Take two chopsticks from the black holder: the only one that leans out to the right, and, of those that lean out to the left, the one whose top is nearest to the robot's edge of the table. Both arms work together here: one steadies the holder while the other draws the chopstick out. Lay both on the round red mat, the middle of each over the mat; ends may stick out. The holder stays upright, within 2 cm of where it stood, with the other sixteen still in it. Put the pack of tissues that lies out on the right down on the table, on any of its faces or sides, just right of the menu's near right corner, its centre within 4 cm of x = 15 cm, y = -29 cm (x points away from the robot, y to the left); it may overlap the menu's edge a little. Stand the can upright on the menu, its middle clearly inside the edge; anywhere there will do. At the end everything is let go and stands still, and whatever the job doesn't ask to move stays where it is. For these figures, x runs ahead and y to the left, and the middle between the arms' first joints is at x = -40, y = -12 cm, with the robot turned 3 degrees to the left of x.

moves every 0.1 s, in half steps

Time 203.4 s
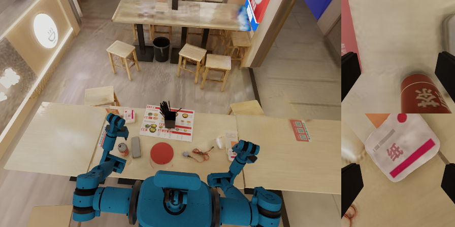C557 R619815367504596527571516431072e589806322 L408824400500600501600500492072e397799347

L502498502e496496504
L511496509498500498500e489488511
L519494515494502498500e476476524
L523490514490502499500e466464531
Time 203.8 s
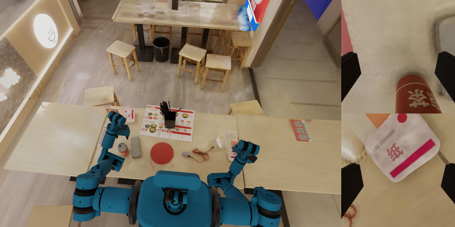C557 R619815367504596527571516431072e589806322 L412823402501600497600499490072e394795350

L523488512486498497500e459456537
L518488505484494497500e453448538
L512486493480492500500e451442536
L503486486476486502500e451438536
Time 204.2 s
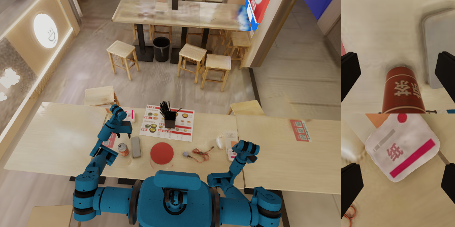C557 R619815367504596527571516431072e589806322 L415821401503598482600496496072e384784358

L499484482474482504500e454438532
L492484479476480504500e458442525
L492484479480482502500e463452517
L493486485484484503500e475464512
